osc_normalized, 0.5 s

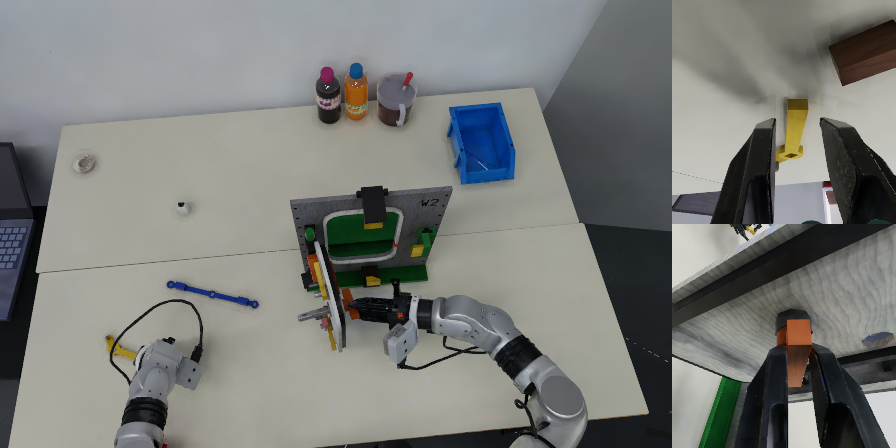R 325 -14 186, 24 94 -25, 49 10 87, 11. L 304 394 23, 20 46 -86, -92 40 0, 24. Camera 79 22 1017, 44 -2 -90, -8 -100 -2

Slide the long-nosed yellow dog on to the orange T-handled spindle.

[0.000, 0.000, 0.000, 0.000, 0.000, 0.000, 1.00, 0.011, 0.029, -0.048, 0.000, 0.000, 0.000, 0.39]
